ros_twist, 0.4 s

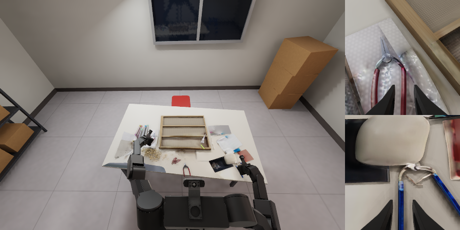R 369 -436 34, 48 13 -87, 27 -96 0, 25. L 646 316 34, 58 -35 -74, -53 -85 -1, 25. Camera -122 73 1216, 68 3 -74, 1 -100 -3

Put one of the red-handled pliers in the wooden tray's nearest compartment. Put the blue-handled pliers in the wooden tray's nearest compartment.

right_twist: {linear: {x: 0.002, y: 0.000, z: -0.019}, angular: {x: 0.00, y: 0.00, z: 0.00}}
right_gripper: {position: 0.026}
left_twist: {linear: {x: -0.003, y: 0.002, z: -0.031}, angular: {x: 0.00, y: 0.00, z: 0.00}}
left_gripper: {position: 0.026}
